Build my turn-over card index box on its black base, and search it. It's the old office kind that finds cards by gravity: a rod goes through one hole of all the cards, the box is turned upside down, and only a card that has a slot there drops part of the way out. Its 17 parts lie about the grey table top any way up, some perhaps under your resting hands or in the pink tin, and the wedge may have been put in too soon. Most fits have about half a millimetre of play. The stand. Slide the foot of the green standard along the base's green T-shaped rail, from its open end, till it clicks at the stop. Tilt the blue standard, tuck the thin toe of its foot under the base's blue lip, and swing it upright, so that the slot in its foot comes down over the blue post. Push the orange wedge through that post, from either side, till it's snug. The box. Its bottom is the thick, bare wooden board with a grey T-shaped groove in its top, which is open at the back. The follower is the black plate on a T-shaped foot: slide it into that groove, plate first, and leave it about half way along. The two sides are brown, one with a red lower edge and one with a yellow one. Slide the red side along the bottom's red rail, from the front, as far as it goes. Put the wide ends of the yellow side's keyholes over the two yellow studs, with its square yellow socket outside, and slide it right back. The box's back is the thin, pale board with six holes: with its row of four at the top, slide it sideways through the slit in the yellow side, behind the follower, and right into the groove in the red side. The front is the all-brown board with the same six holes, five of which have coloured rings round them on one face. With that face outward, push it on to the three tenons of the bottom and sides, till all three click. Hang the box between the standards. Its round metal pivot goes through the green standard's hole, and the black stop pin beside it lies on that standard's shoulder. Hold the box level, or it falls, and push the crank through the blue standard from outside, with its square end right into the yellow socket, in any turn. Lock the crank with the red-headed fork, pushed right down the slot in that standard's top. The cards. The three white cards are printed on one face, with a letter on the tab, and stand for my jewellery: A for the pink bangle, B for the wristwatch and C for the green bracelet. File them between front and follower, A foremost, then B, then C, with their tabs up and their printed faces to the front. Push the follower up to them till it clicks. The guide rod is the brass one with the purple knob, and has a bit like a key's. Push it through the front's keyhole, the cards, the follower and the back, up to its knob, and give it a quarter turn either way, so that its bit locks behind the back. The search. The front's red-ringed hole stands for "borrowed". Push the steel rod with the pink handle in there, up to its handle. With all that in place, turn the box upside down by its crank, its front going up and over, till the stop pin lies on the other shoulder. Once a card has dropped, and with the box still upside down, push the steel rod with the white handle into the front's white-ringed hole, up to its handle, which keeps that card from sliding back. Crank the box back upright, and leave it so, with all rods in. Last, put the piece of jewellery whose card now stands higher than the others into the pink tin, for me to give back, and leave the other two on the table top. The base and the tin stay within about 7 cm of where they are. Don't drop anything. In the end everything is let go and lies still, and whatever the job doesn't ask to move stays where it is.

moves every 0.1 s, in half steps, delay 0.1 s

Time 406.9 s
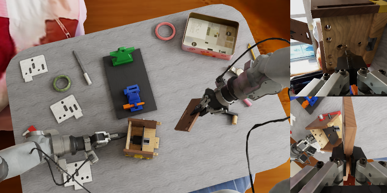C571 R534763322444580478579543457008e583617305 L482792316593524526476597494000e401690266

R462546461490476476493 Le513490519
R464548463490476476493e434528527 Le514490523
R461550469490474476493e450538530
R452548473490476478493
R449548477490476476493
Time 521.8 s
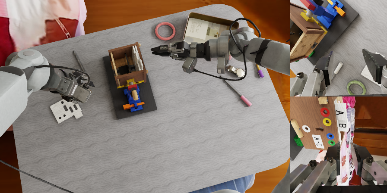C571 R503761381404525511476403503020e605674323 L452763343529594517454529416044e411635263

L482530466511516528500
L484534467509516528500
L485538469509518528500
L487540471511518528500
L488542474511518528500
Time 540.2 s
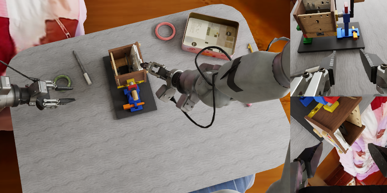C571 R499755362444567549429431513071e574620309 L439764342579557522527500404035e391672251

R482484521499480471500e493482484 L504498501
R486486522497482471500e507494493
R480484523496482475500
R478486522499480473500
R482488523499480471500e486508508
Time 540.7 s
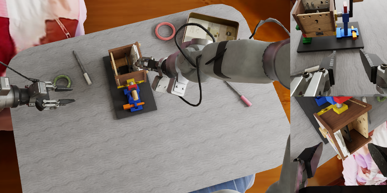C571 R496755364457583536412453502071e569617306 L439764341579557522526500404035e391672251

R482488521497480471500e501518518
R478490520494482475500
R478492520497482473500
R482492523499482471500e474530522
R482494521497480471500e484540532
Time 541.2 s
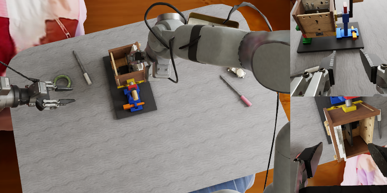C571 R494753367477594526403480486071e561619307 L439764341579557522526500404035e391672251

R476502518494482475500
R476506522497482473500
R485514518499490486500e487546530
R489516514e526546537
R497520506
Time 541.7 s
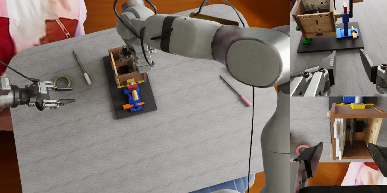C571 R490754371493598521404499473071e554628313 L439764341580557522526500404035e391672251

R492516501
R497514504e524534525
R497512504e532540528
R494514499
R494512501500500500500
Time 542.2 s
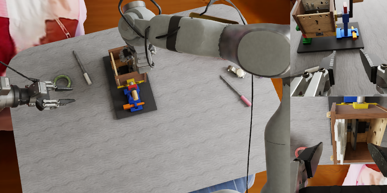C571 R490759372493598520404498474071e560636319 L439764341580557522526500404035e391672251

R499508504e512524512
R502502502e514520513
R498502500
hold
hold
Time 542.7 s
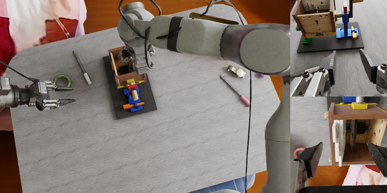C571 R489760372493598520404499474071e562640321 L439764341580557522526500404035e391672251

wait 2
R499520506500500498500
R498540510501500496500
R497554508e496558524
R498554510e506566525
R495548507
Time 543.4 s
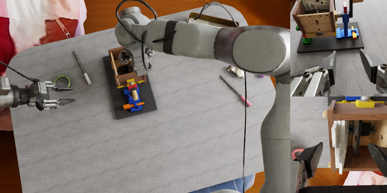C571 R489768374495598521404501473071e560647324 L439764341580557522526500404035e391672251

R497538506
R497530506e504542513
R499520504e512538512
R496518499
R495514503
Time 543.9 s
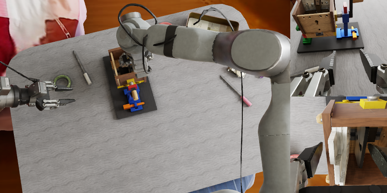C571 R489776376495598521404501474071e562657327 L439764341580557522526500404035e391672251

R497516504
R498514502e507530507
R500514502e511534508
R498514498
R498512500
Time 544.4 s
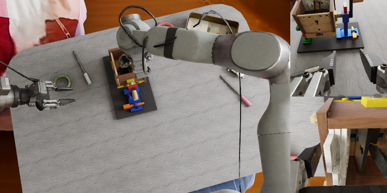C571 R488779376495598521404501473071e563662328 L439764341580557522526500404035e391672251

R500508502
R500504502e504516503
Re506514503
hold
hold
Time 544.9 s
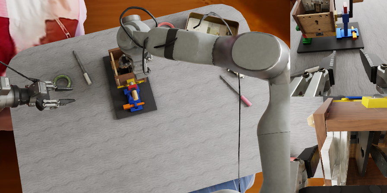C571 R488781377495598521404500474071e563664329 L439764341580557522526500404035e391672251

hold
hold
R506500501498500498460
R510500502498498498460
R506500503500500500460
R506500501500500502460
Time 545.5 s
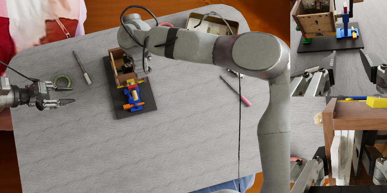C571 R490781377496598520404502473037e564665329 L439764341580557522526500404035e391672251

R502498498500500502470e518512503
R503498496500500500470e518514503
R498498498500500500470
hold
hold
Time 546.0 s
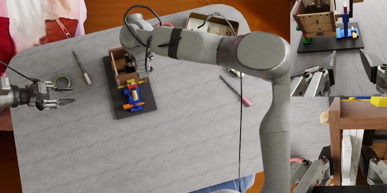C571 R491781377496598520404501473031e566667329 L439764341580557522526500404035e391672251

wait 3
R500498500500500502514
R500498500500500502514
R500498500500500500512
hold
hold
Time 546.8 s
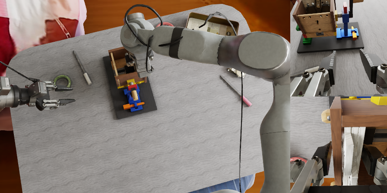C571 R491780377495598520404501474043e567666329 L439764341580557522526500404035e391672251

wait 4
R501472494
R504444489
R499454494
R498484498
R501502496
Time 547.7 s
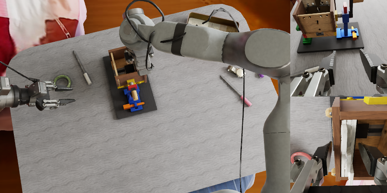C571 R491773376495598521404501473044e569662328 L439764341580557522526500404035e391672251

hold
hold
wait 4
R504464491500500500488
R507424483500500500488
R511404486504498503491
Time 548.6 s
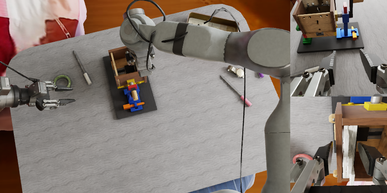C571 R492769374496598520403501474038e571660328 L439764341580557522526500404035e391672251

R519410485
R545452488
R560484496506500501500
R574506497
R548504492
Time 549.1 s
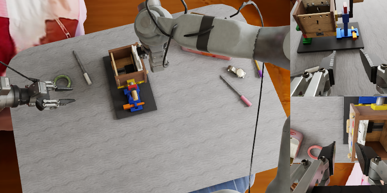C571 R501755373495597523403501474033e582651325 L439764341580557522526500404035e391672251

R545504496504498503500
R557506498506498503500
R574512497
R545508496502500500500
R545508496504500501500
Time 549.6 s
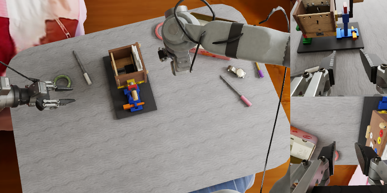C571 R517757372494597525404501474033e597651322 L439764341580557522526500404035e391672251

R558510496506500501500
R572516496
R545510496
R545510498504500503500
R557514500506500503500
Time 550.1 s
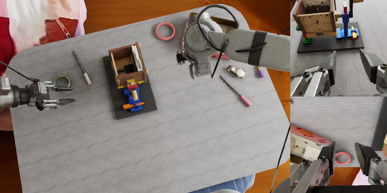C571 R532760372494596528403501474033e611653316 L439764341580557522526500404035e391672251

R572522494504500501500
R543514496
R543514496502500502500
R555516500504500503500e542502469
R572524496504502501500e547506464
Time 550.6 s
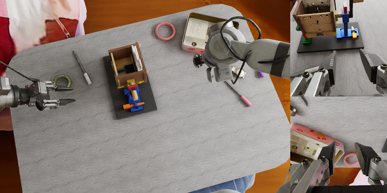C571 R546765372492594532403500474033e623656309 L439764341580557522526500404035e391672251

R545514498
R543516496
R555518500504500501500
R569526498506502501500
R543518496
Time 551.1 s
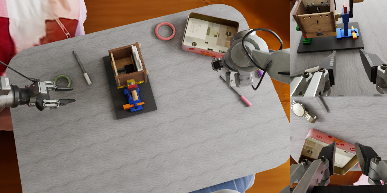C571 R561770372492593535403501475033e633659301 L439764341580557522526500404035e391672251

R541518495
R553520501504498503500e531508465
R569528500504502503500e536512456
R549518499
R547518500504500501500
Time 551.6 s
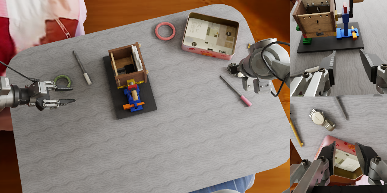C571 R575775371491592537403500475033e642663292 L439764341580557522526500404035e391672251

R554522504506500501500
R568532496504502501500
R545520498
R547520498e515506474
R557524502504500503500e518510469
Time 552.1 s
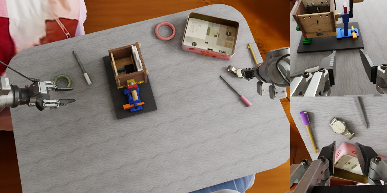C571 R587781371491591540403501476033e648668284 L439764341580557522526500404035e391672251

R573530501504504501500
R549522499
R542516503504500501500
R546518504
R551522499502502500500
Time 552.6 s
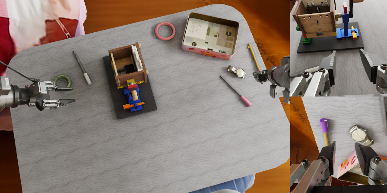C571 R599786371489590543403501475033e651671276 L439764341580557522526500404035e391672251

R538516503504502501500
R526512501
R518514503
R511516506
R511516506
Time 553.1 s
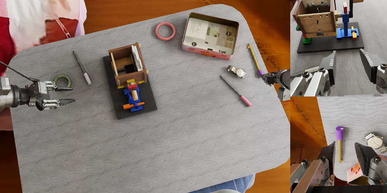C571 R608791372489589545403500476033e653674272 L439764341580557522526500404035e391672251

R507514505
R507510505
R505510505
R505512505
R505510505
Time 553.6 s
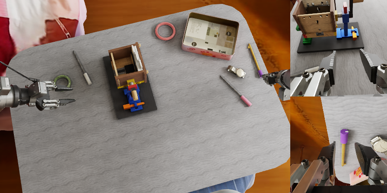C571 R610794373490589545403501476033e652673275 L439764341580557522526500404035e391672251

R504506501
hold
hold
hold
R494516509502500502500
R491528515
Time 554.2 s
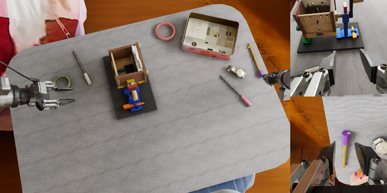C571 R610795374489588545403500476033e651672277 L439764341580557522526500404035e391672251

R498528510500500502500
R501524508
R503522509
R501518508
R501512508
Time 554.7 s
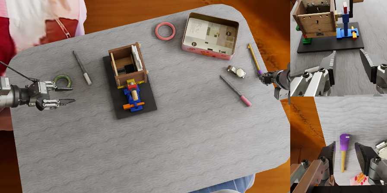C571 R609801376488588546403499477033e647670285 L439764341580557522526500404035e391672251

R499510508
R499506508
R499506506
R499508508
R497508508
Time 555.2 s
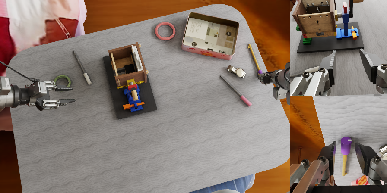C571 R609804378488588546403499477033e645670288 L439764341580557522526500404035e391672251

R499504504
hold
hold
hold
R500500502500500500468
R500500502500500500468
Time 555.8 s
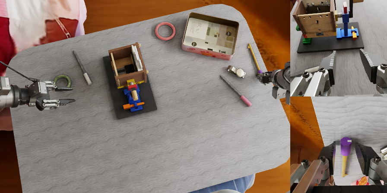C571 R609805378488588546403499477027e644670290 L439764341580557522526500404035e391672251

R498500502500500500480
R498500502500500500487
R498500500500500500487
R498500500500500500487
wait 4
R500480500 L527496511502506511465
R500458500 L553492522504512523465
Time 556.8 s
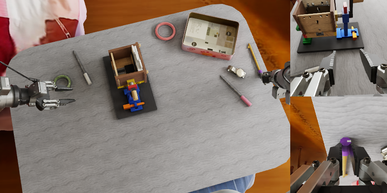C571 R609804378488588545403499477015e645670289 L439764342579558521526501403029e392672252

R499460506 L555482522505512517477
R482460509511494498490 L551484519503514517500
R472454507518488491490 L553494522502514525500
R471464501513490494490 L553486524505512519500
R465474502515486495490 L551486519505512519500
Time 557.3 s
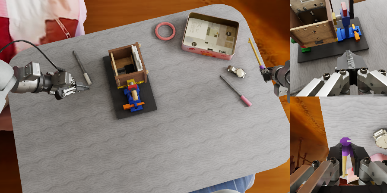C571 R607795379490586550404505473015e648670283 L452763347569571515515507401000e396664258

R464478506522482490490 L553494520504514525500
R465488500516486493490 L551486519503514517500
R465490500514486492490 L547488521503512519500
R464484506521482487490 L550496525504512525500
R465490500516486491490 L553488522505512519500
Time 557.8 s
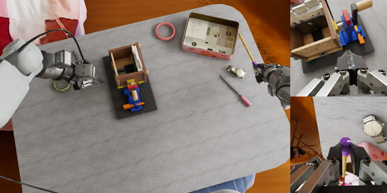C571 R598789381489576563410519461015e649670282 L465761353555583510502511401000e405655268

R466492496514486490490 L549490521503512519500
R463484504521482487490 L552496526504514525500
R467490500516486493490 L549492523505512519500
R468494498514486492490 L546490524505510519500
R465486504521482487490 L550496527504512525500
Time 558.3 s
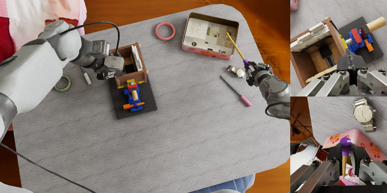C571 R590786382486567573418533454015e647670285 L478759358539592507488513402000e419648279

R467490500516486491490 L549492523503512517500
R468492498516486491490 L535504520504510513500
R459484505523480486490 L530520524503508517500
R449486501525476484490 L532536514502506511500
R451488501525476484490 L515546507e503542517
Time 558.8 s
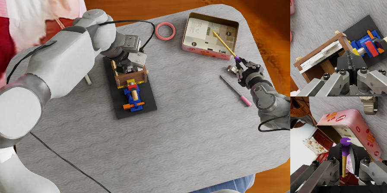C571 R580781384480553583431552450015e642670293 L490761363526596507477513404000e432646287

R453490502525478484490 L496540499e482542507
R454488506525478484490 L501524494
R454488506525478484490 L496510497
R456488506527478484490 L496508497
R454490506527478484490 L496508497e486520500
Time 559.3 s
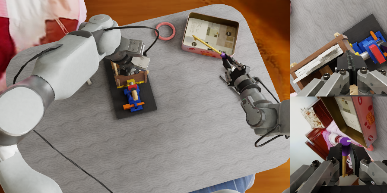C571 R566776385468535588450573453015e633672303 L491767363525596507477514404000e432652289

R454492508525478484490 L496508497e484524499
R454490508526478482490 L499508496
R456490508527480483490 L497508495
R454492508527478484490 L497508495
R454492510527478484490 L497508495
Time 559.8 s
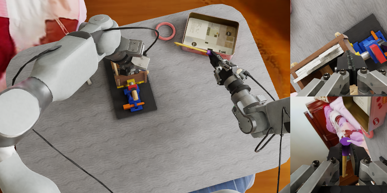C571 R553773386454519587470589465015e623677312 L491767364525596508477514404000e430654288

R455492512527480483490 L497508495e488518498
R454494510527478483490 L497506495e486522498
R454494510527478484490 L499506496
R457494511527478484490e444514529 L497506495
R474498508518488489490e455506523 L497506495
